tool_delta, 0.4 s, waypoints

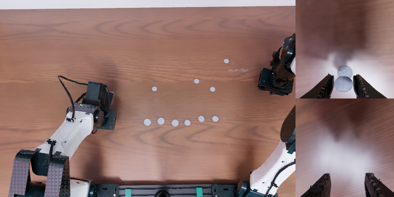R 396 851 327, 0 100 -2, 95 0 -32, 38. L -185 871 228, 3 98 20, 99 0 -16, 18. Camera 906, -4 94 33, 100 4 0

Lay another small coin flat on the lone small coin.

R500500500500500500501 L498502516500496501487
